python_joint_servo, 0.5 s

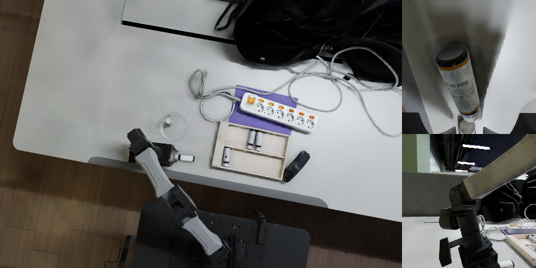R joints 46 142 111 -71 12 -46, 321 234 25, 2 -29 -96, 100 6 0, 37. Camera 326 114 1508, 7 2 -100, 18 -98 -1
arm.servo_j([0.802, 2.473, 1.942, -1.241, 0.218, -0.806])
arm.gripper.move(0.037)

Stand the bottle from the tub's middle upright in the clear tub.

arm.servo_j([0.800, 2.475, 1.922, -1.223, 0.196, -0.803])
arm.gripper.move(0.036)
